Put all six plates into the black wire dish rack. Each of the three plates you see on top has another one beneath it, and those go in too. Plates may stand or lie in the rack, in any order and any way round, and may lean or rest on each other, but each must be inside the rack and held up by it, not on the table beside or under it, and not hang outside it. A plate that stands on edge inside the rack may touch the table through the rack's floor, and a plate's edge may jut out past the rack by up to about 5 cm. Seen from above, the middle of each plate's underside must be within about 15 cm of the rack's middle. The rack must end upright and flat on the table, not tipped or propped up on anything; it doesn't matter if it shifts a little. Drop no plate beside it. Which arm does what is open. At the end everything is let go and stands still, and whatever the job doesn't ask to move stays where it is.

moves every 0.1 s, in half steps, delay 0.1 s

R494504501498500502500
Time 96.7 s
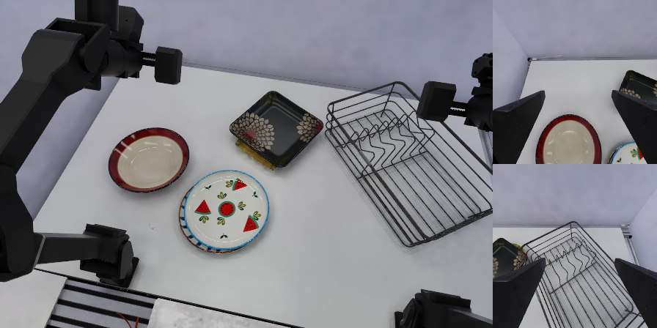C558 R597609351515562577598502479087 L450608383514564576598503479087

R475516508498496509500
R446532516496494517500
R421546522491490525500
R396560520487490532500
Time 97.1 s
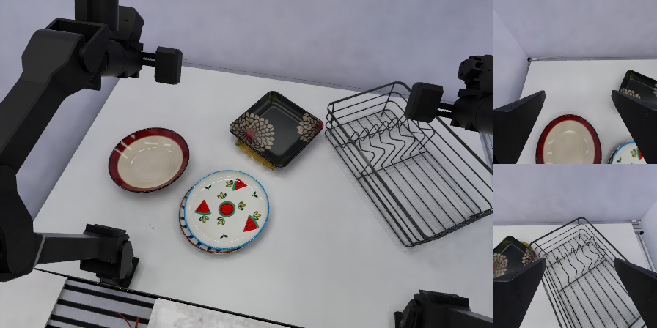C558 R590613353508565575598509482086 L450608383514564576598503479086

R377572511481488535500
R361582501476488538500
R349588485472488537500
R344590464467490534500
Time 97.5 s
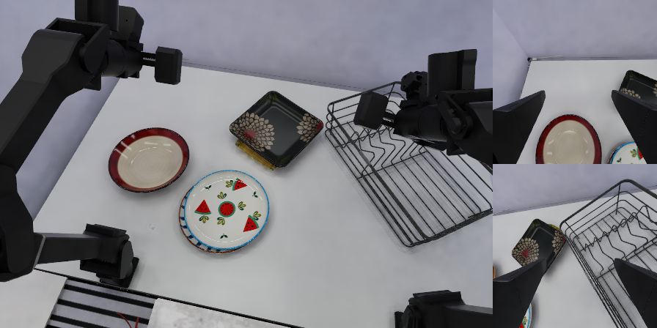C558 R564628354486575565594530486086 L450608383514564576598503479086

R346592447462492531500
R355590430461492527500
R369586419460494521500
R385580409460496515500
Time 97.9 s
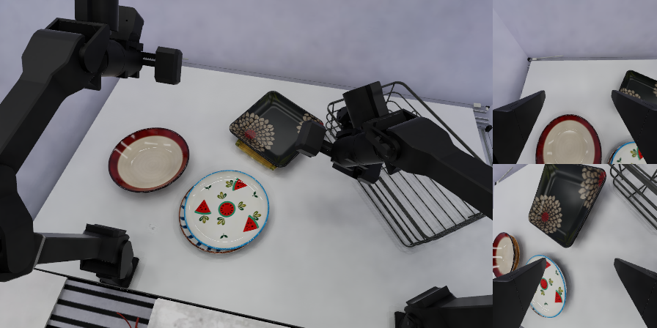C558 R534646342467584543587544481086 L450608383514564576598503479086

R403572407463498510500
R423562413469498507500
R444552425474498504500
R462536443480498502500
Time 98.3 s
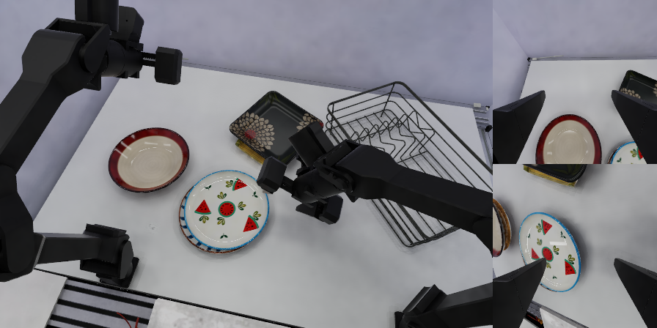C558 R516659324461590521585544471086 L450609383514564576598503479086

R479522464488500501500
R491508486
hold
hold
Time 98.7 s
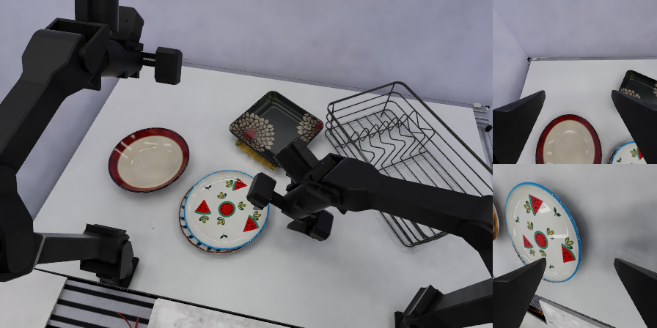C558 R512663318460591515585542468086 L450609383514564576598503479086

hold
hold
R493508506500500500460
R490520509500500500460
R486524509500500500460
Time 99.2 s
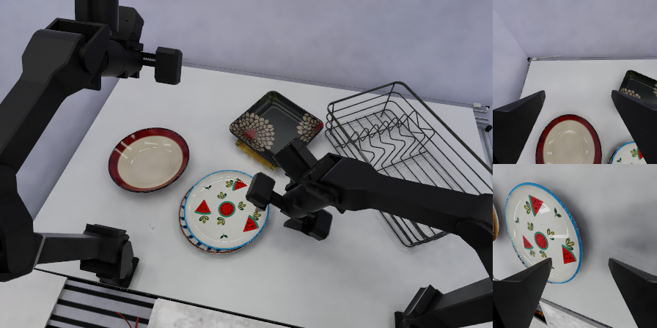C558 R512664318460591515585542468061 L450609383514564576598503479086

R491514506500500500478
R491516504
R488522503
R488528503
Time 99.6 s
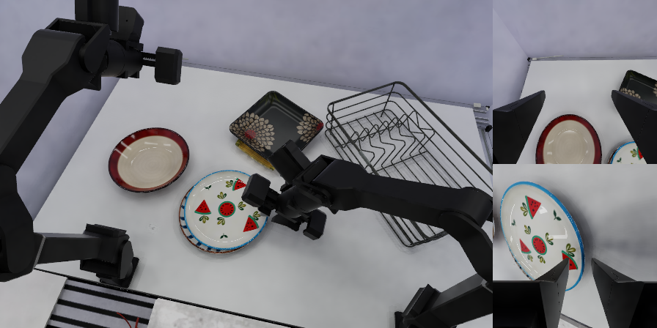C558 R509668320460591515585542468027 L450609383514564576598503479086

R492518502
R496512501
R496510501
R496506501
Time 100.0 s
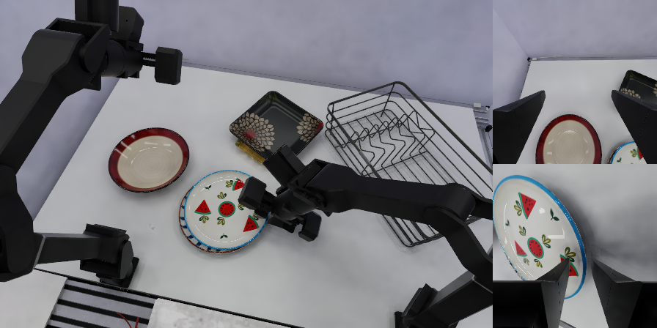C558 R508671320460591515585542468027 L450609383514564576598503479086

R498506500
R498502500500500500474
R500502500500500500474
R500500500500500500488
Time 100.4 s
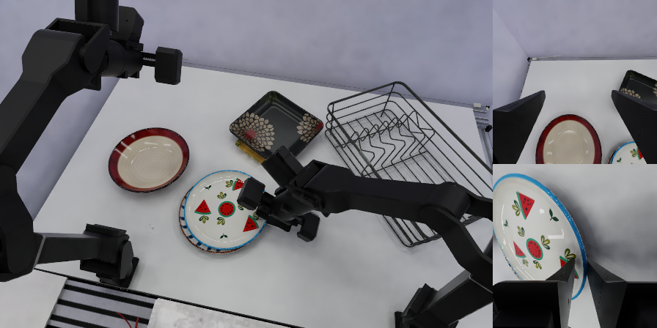C558 R507672320460590515585543468011 L450609383514564576598503479086

R502502498498500498490
R502502500500500500490
R502502500500500500490
R500490498502500508490
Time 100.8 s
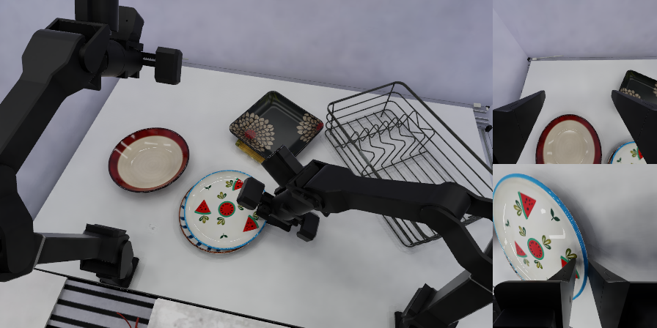C558 R507672320460590515585543468011 L450609383514564576598503479086

R500476502505500515490
R500470500506500519491
R498474500505500515492
R498476502506500519493
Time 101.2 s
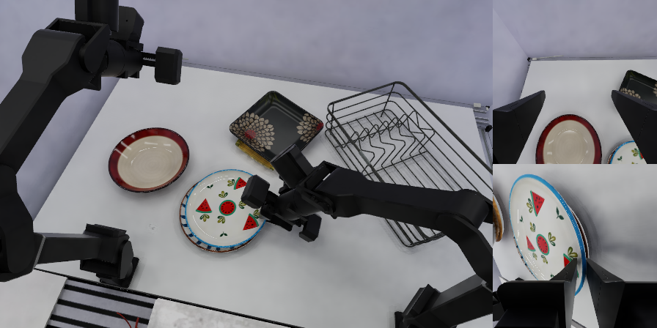C558 R507668320452586517581551470008 L450609383514564576598503479086

R497472503510500524494
R497472503509500523494
R496470501509500521495
R496468501509500523496
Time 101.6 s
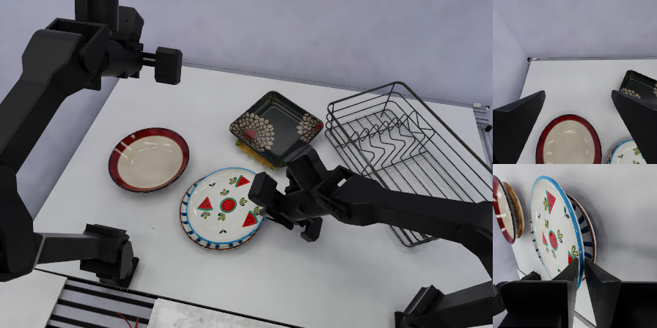C558 R507664320441578522573563472005 L450609383514564576598503479086

R494464501510498524496
R497464503505498515496
R498464500502498508496
R496462501503500505496
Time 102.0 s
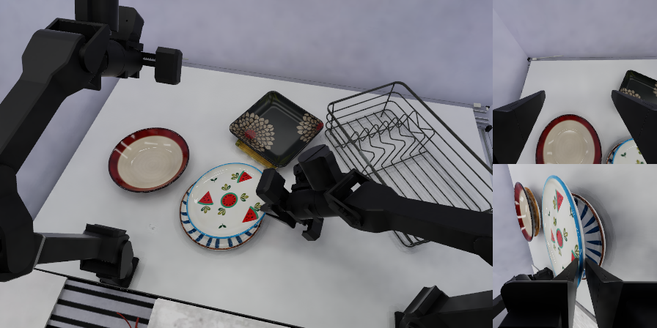C558 R507658320433570524565571474005 L450609383514564576598503479086

R496462501504500507496
R498468500503500505496
R498480500
R497488503
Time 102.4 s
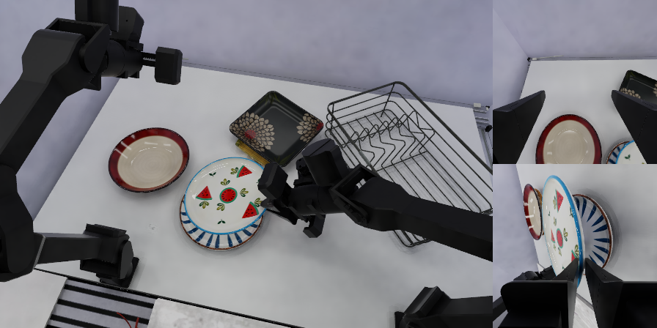C558 R507654320432569525564573474005 L450609383514564576598503479086

R497492503
R497492503
R498494500
R498492500
R498494500
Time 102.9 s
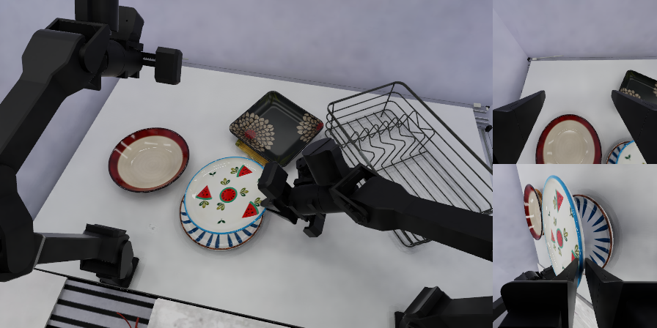C558 R507653321432568525563573475005 L450609383514564576598503479086

R498496500
hold
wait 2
R510494510500506500496
R540482532500522498496
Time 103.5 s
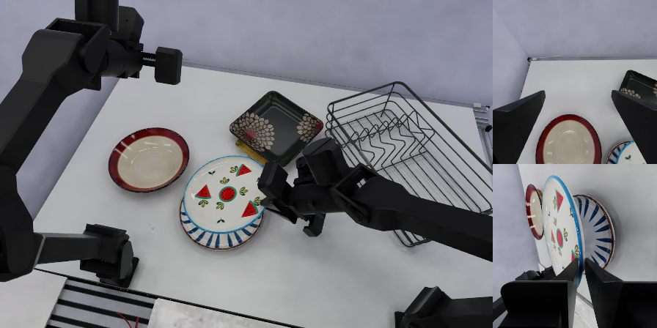C558 R507652321431568526563574475005 L450609383514564576598503479086

R585466559497546497496
R632452575497568497496
R670442572497586497496
R701434553500598498496
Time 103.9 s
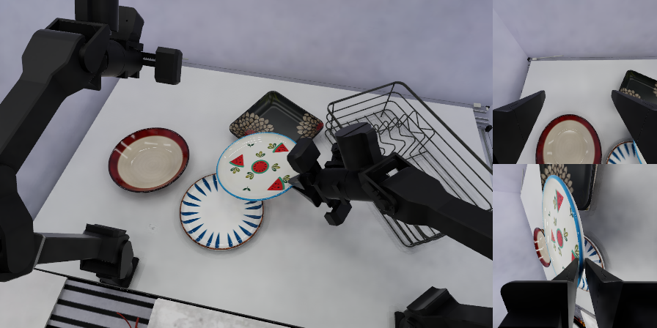C558 R526645332446569547552572454005 L450609383514564576598503479086

R716432521500604500496
R721436487500606502496
R707440453502602502496
R679452429506592501496
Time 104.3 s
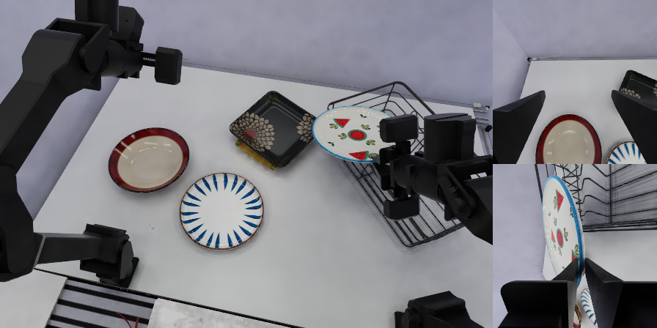C558 R572630334497569572502572431005 L450609383514564576598503479086

R644462420506578501496
R601474430506560501496
R557484454504538501496
R522494481502516500496
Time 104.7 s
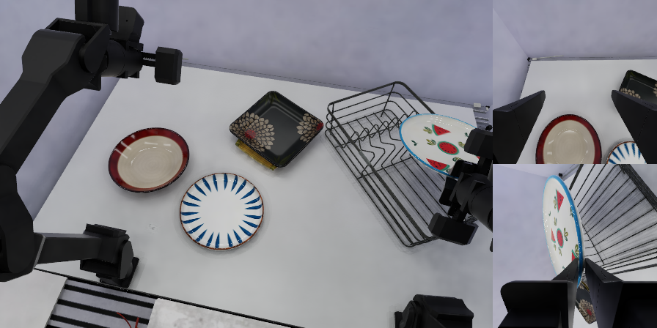C558 R593624323526566570475575439005 L450609383514564576598503479086

R507500494
hold
hold
hold
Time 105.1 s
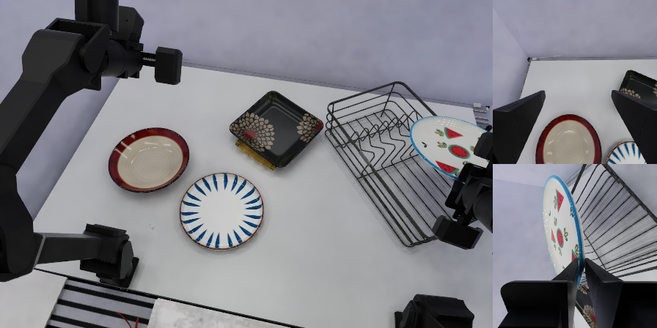C558 R594624321529566569473575440005 L450609383514564576598503479086

R502512500494498501496
R506524501490496502496
R506532501489494505496
R506532501489494505496
R507530503486496503496
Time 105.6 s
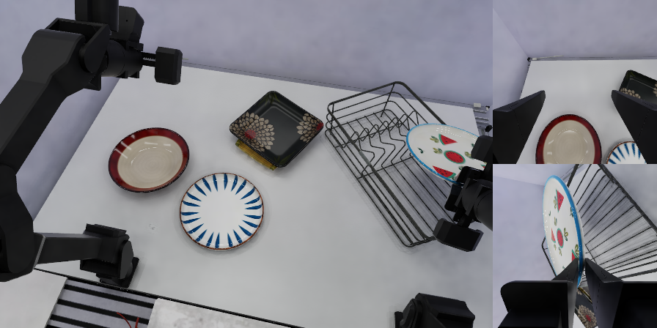C558 R595628321526570566473571435005 L450609383514564576598503479086

R507530503484496504496
R507530503487496505496
R507530503487496505496
R503530505485496505496
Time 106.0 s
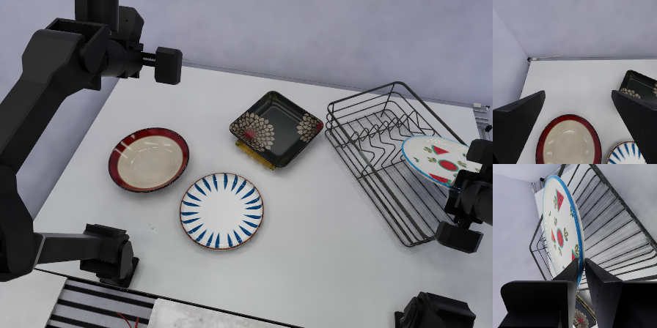C558 R597634321522577560473564428005 L450609383514564576598503479086

R503530505483498506496
R503530505483500506496
R501530506485500505496
R503518503490500502496
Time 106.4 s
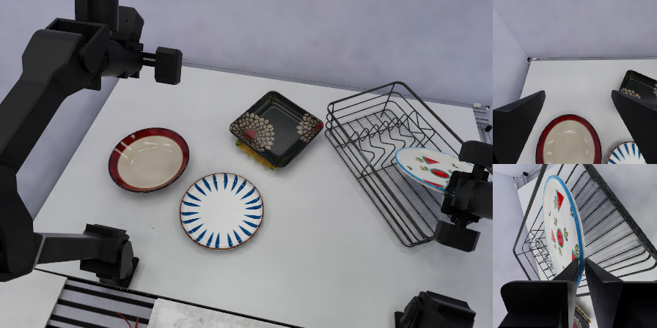C558 R597640322518584551471554421005 L450609383514564576598503479086

R500518502490500502496
R500524500487500505496
R500532498481500506496
R500530498483500506496
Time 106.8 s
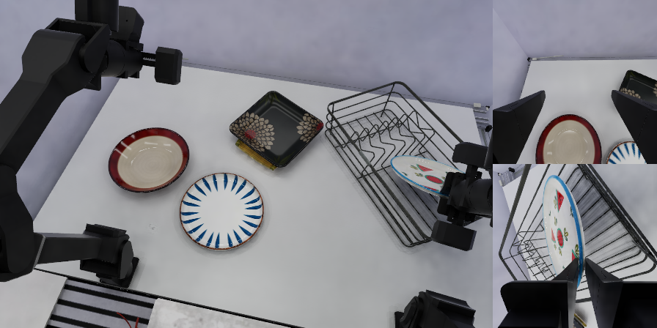C558 R597644322516588544470547417005 L450609383514564576598503479086

R499530496483500506496
R496528493483500506496
R497530488481500506496
R495532489481500506496
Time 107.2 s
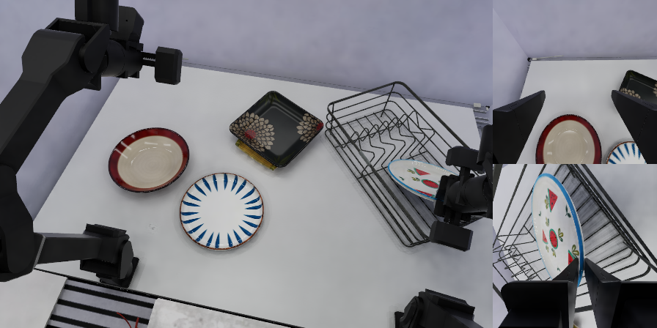C558 R597649322513593534469536412005 L450609383514564576598503479086

R496532491481500506496
R497534488479500507496
R497534488479500507495
R495530489481500506494
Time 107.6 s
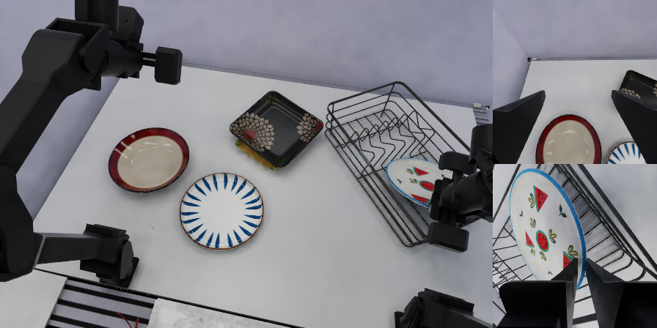C558 R597655320508597521467522408007 L450609383514564576598503479086

R496530491481500506494
R495534489479500509493
R498534490477500507493
R496530491481500506492
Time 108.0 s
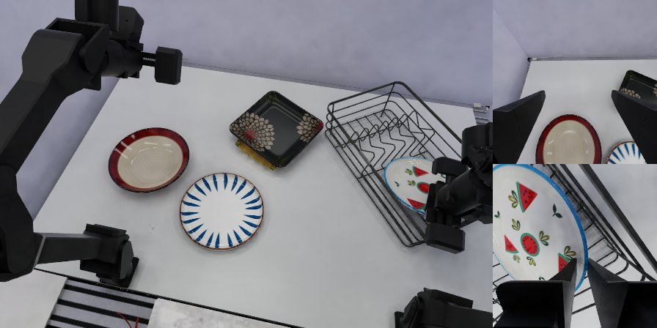C558 R596660319504599511467511406009 L450609383514564576598503479086

R496522493487500505491
R499518494489500505491
R499512494492500502491
R499508494
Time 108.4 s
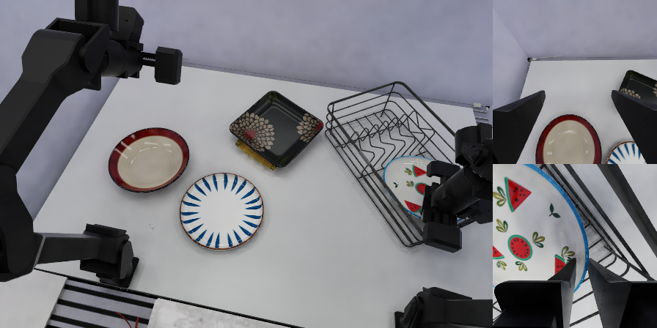C558 R596664319502600503467503406011 L450609383514564576598503479086

R499506496496500501514
R499504496496500501513
R499492496496500501511
R499480496
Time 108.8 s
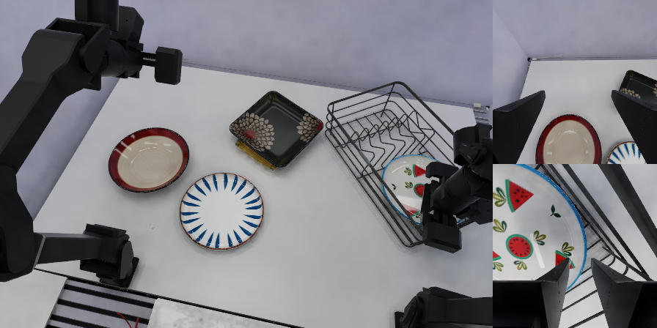C558 R596664318501600501467502406023 L450609383514564576598503479086

R500472498
R500472498
R500472498
R500470498
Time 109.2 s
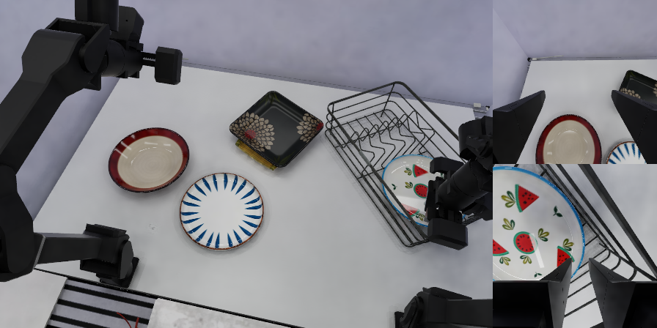C558 R596658318501600501467501406021 L450609383514564576598503479086

R498470498
R499472496
R500472498
R500470498
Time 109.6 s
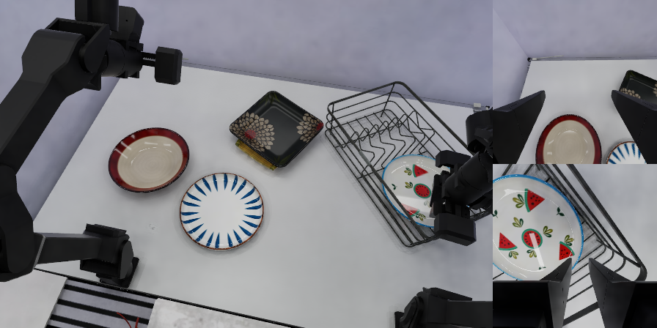C558 R596652318501600501467501406021 L450609383514564576598503479086

R500470500
R500470500
R500472498
R500472498
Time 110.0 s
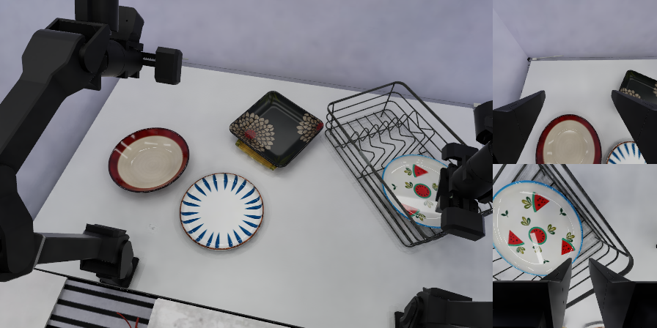C558 R596646318501600501467501406021 L450609383514564576598503479086

R500472498
R500472498
R500472500
R500472500
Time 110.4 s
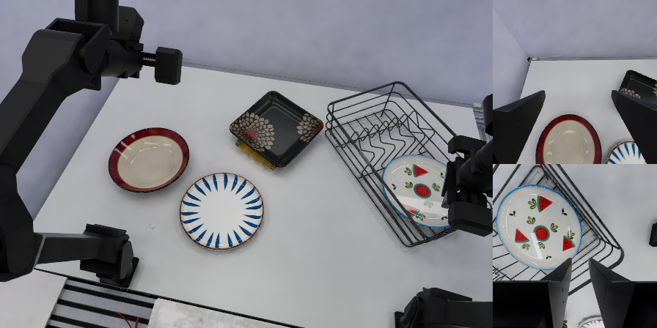C558 R596640318501600501467501406021 L450609383514564576598503479086

R500472498
R500472498
R500484498
R500494500
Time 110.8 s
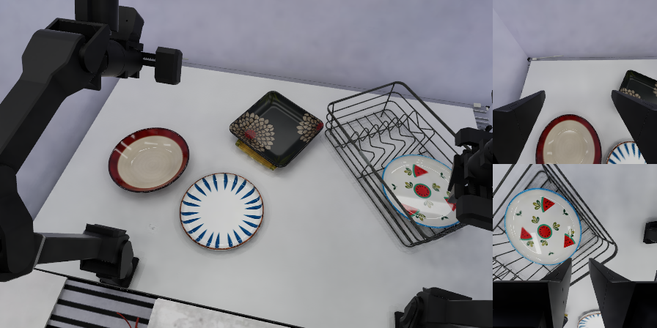C558 R596635318501600501467501406021 L450609383514564576598503479086

hold
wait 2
R495504505500496502500
R478512521505486503500
R454524541509472504500
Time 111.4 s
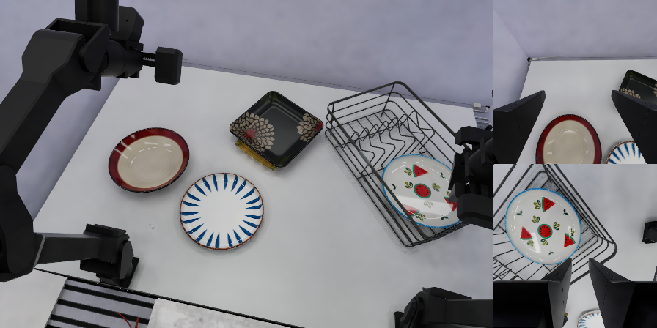C558 R594635319501600502470502405021 L450609383514564576598503479086

R427534558512460506500
R400542564514448507500
R372546562517438511500
R347552551519432512500
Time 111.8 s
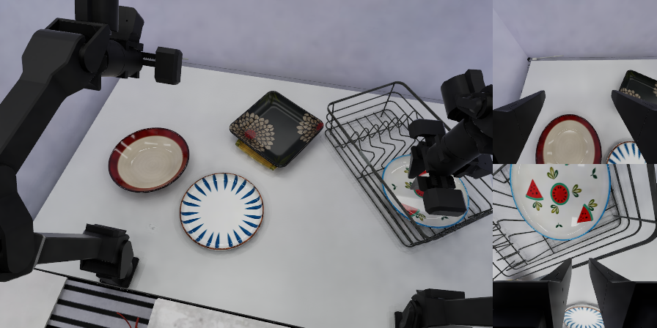C558 R575643331493599511504511401021 L450609383514564576598503479086

R329554531518428514500
R319552506518424516500
R319550481516424517500
R326548457514428517500
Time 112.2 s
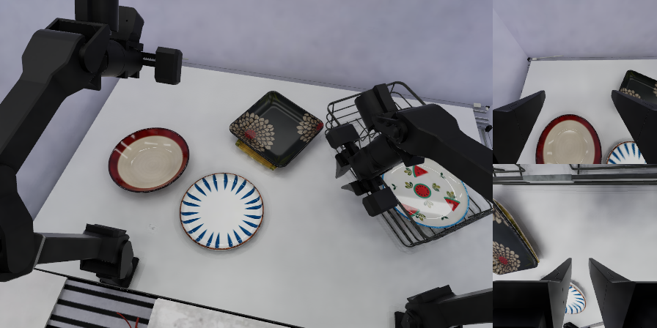C558 R541654332475596515550526418021 L450609383514564576598503479086

R343542439512434518500
R365534430510442516500
R392530430507450515500
R421522442507462511500
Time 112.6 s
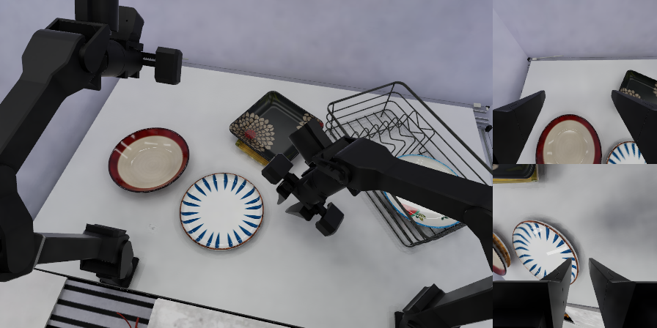C558 R513661319459591508575539447021 L450609383514564576598503479086

R457512465503478505500
R484506485500492502500
R497502497
hold
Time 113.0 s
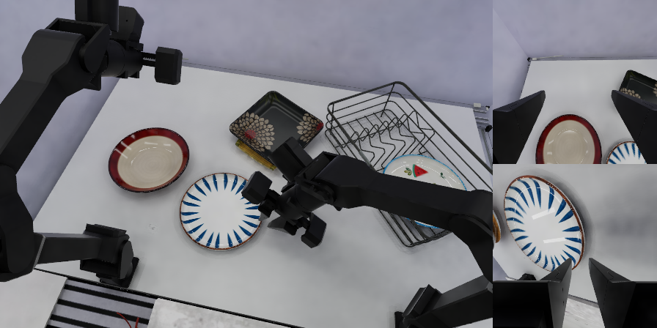C558 R508663315456590505579542455021 L450609383514564576598503479086

hold
hold
R497512503
R493524504
R493524504
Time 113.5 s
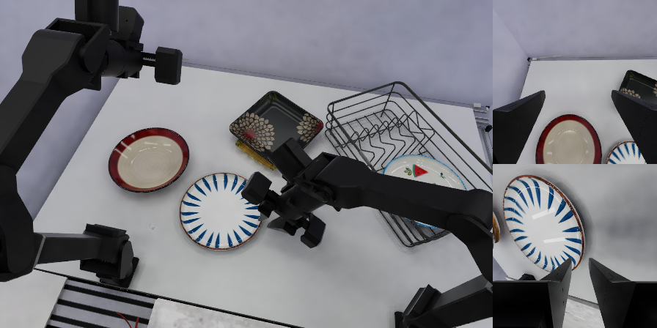C558 R507665315456590505579542455021 L450609383514564576598503479086

R491524504
R491526504
R491524504
R491524504
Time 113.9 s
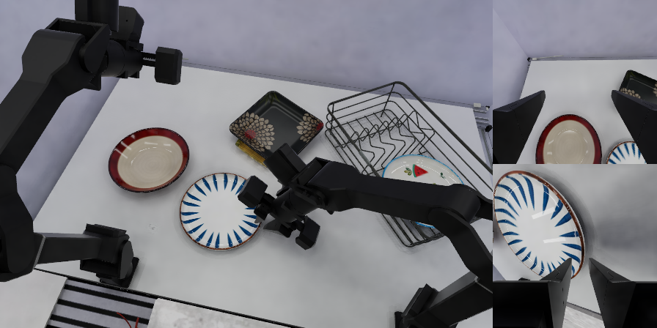C558 R506670316456589505579542455021 L450609383514564576598503479086

R489526505
R489524505
R493518504500500500492
R495510503500500500492
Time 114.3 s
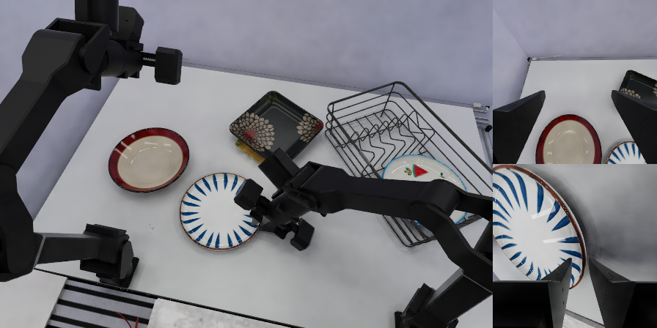C558 R504673317456590505579542455018 L450609383514564576598503479086

R498508500
R498506502
R498504502
hold
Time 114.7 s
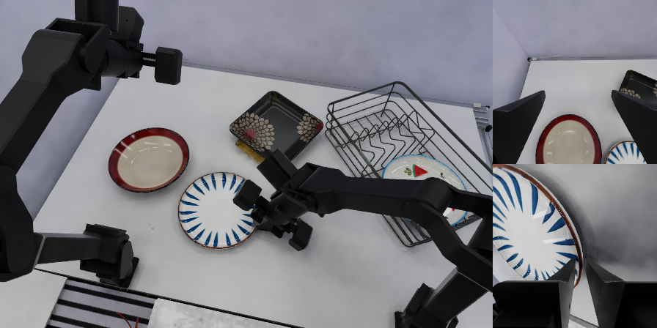C558 R504675317456590505579542455012 L450609383514564576598503479086

R500502500500500500488
R498500500502500500488
R500502500500500500495
R502504500500500498495
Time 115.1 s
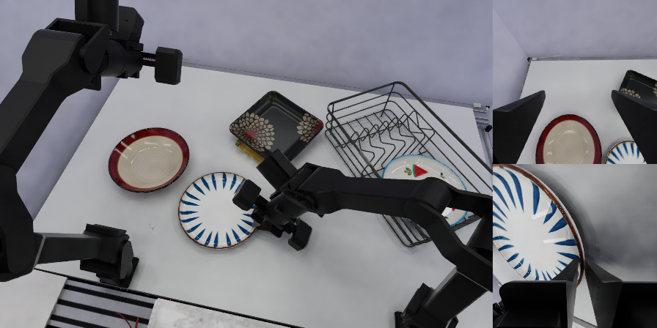C558 R503675317456589506579542455006 L450609383514564576598503479086

R500502500500500500495
R498488500503500505495
R500478500507500511495
R500468500509500514495
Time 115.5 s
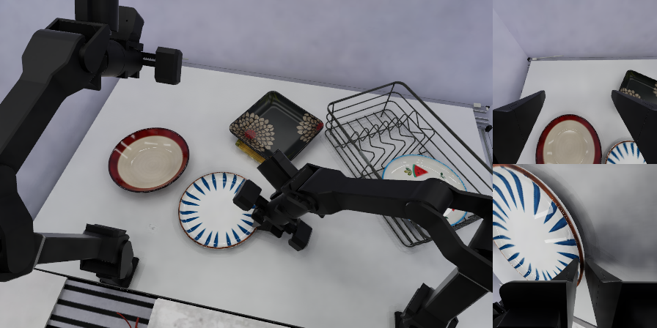C558 R503674317454589507578544456006 L450609383514564576598503479086

R498474500507500513496
R497472503507500515496
R497468503510500518496
R498468500510500518496
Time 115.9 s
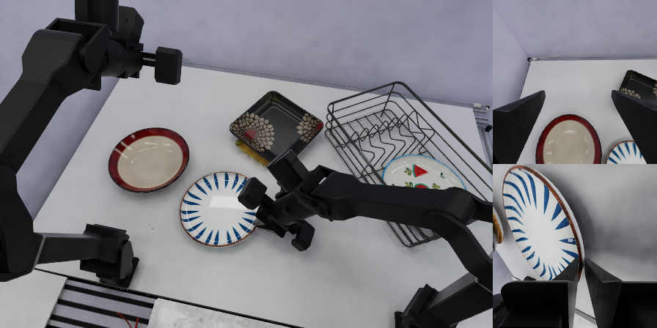C558 R504669317445583512573554458005 L450609383514564576598503479086

R496468501510500516496
R496466501508500517496
R496464501510500518496
R498472500507498515496
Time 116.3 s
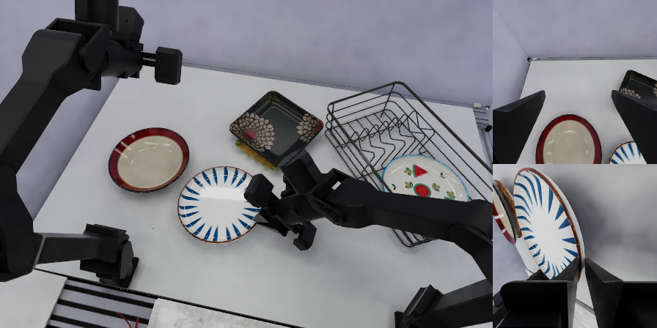C558 R504664317437576517566564461005 L450609383514564576598503479086

R497472503504498507496
R498466502
R498462502
R498466502503500503496
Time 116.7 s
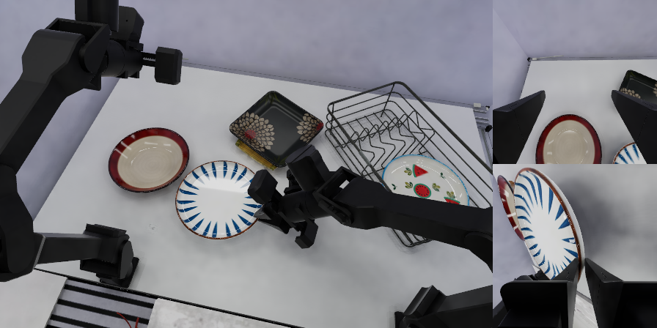C558 R504660317435574517565566461005 L450609383514564576598503479086

R498478500
R497488503
R498494500
R496492501
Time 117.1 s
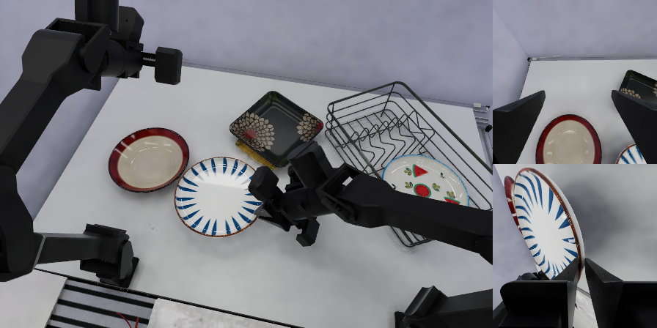C558 R504657317434573517564566462005 L450609383514564576598503479086

R496492501
R497492503
R496494501
R498498500
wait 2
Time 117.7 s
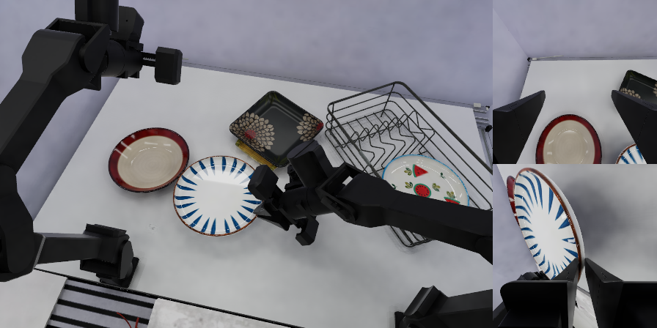C558 R503656317434573518564567463005 L450609383514564576598503479086

hold
R510496508500506500496
R533486529500518498496
R566472557497536497496
R599458576495554495496
